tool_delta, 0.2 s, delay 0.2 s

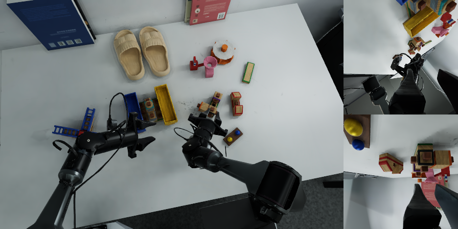R 153 833 258, 36 54 76, -90 0 43, 29. L -64 750 173, 73 60 33, 8 -55 83, 47. Camera 930, 0 96 29, 100 0 0

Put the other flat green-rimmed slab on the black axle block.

R495502498499499501501 L500500500500500500501
